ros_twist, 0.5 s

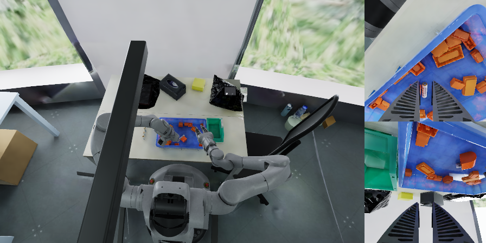R 557 -123 143, 84 31 -45, -35 94 0, 28. L 498 33 55, 26 -23 -94, 65 76 0, 27. Camera -133 -47 1361, 52 3 -86, 7 -100 1

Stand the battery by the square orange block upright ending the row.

right_twist: {linear: {x: 0.000, y: 0.000, z: 0.000}, angular: {x: 0.00, y: 0.00, z: 0.00}}
right_gripper: {position: 0.030}
left_twist: {linear: {x: 0.017, y: -0.017, z: -0.044}, angular: {x: 0.00, y: 0.00, z: -0.03}}
left_gripper: {position: 0.030}
